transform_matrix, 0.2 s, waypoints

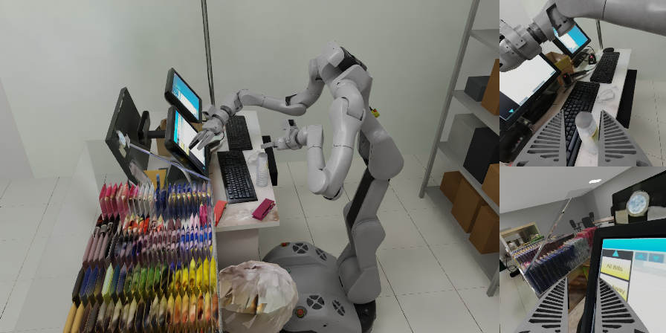R 599 -102 285, 58 77 -27, 70 -64 -32, 49. L 252 -139 245, 45 -69 -56, -89 -41 -22, 62. Camera 526 1632 1351, -8 -82 -56, -99 10 0
right matrix: 0.417 0.697 0.584 0.599 0.003 -0.643 0.766 -0.102 0.909 -0.318 -0.270 0.285; gripper: 0.049
left matrix: 0.078 -0.888 0.454 0.252 -0.597 -0.406 -0.692 -0.139 0.798 -0.217 -0.562 0.245; gripper: 0.062

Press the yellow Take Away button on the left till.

right matrix: 0.416 0.696 0.585 0.610 0.003 -0.645 0.764 -0.113 0.909 -0.316 -0.271 0.279
left matrix: 0.079 -0.888 0.454 0.252 -0.598 -0.406 -0.691 -0.139 0.798 -0.217 -0.563 0.245; gripper: 0.064
